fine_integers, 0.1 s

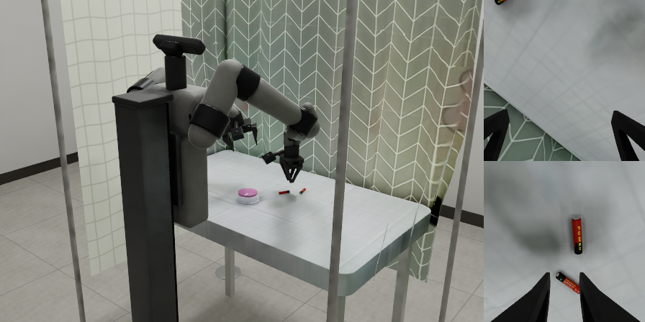R 496 -53 67, -2 -1 -100, 56 83 -1, 26. L 455 136 169, 28 -15 -95, -60 75 -29, 89. Camera -1063 -1126 824, 72 60 -34, 64 -77 0
49567,-5325,6676,-9114,-29929,172,2587,45469,13644,16859,-9871,27377,-3571,8943

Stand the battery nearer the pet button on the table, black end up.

49943,-4850,6304,-8746,-30101,128,2636,45467,13644,16858,-9867,27380,-3570,8943
